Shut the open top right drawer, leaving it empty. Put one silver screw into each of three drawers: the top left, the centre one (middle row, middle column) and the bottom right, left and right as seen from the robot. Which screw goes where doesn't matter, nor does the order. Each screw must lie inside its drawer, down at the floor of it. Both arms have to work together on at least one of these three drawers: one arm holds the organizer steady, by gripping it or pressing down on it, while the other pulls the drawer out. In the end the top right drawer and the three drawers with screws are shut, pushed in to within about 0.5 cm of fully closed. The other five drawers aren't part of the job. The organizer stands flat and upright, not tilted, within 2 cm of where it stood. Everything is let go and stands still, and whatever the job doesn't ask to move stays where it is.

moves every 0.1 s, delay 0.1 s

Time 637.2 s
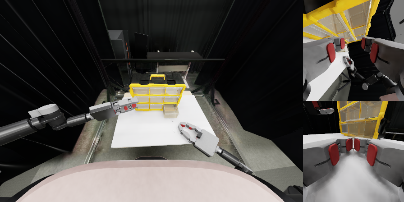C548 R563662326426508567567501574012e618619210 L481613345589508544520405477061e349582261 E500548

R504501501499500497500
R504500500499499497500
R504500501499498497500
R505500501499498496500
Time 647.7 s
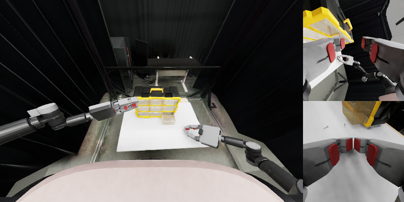C549 R579694332435559548550485586012e638611226 L475611346589508545520405478061e343580261 E500548

R499498500e496493502 L500492500e500491499
Re496493503 L500492500e500492499
R500498500e496493503 L500491500e500491500
Re496493503 L500492500e500491499
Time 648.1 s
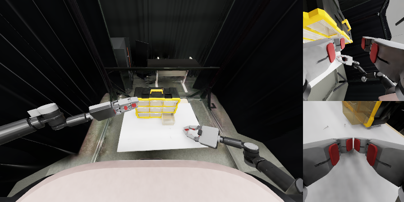C549 R575698331435559548549485586012e633613226 L471612344589508545520405478061e340581258 E500548

R500498501e497493503 L499492500e500491500
Re496493504 L500492500e500492499
Re495491505 L500492500e501491499
R499497501e496492504 L500491500e501490499
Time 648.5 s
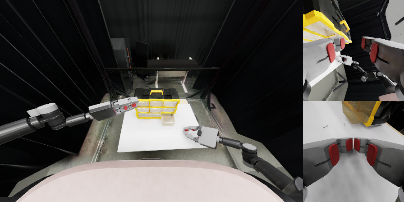C548 R578700334435559548549485586012e635613231 L474611348589508545520405477061e343580262 E500548

Re496493504 L500492500e500492499
R500498500e496493503 L500492500e500491499
Re496493504 L500492500e501492500
R500498501e497492504 L500492500e500491500
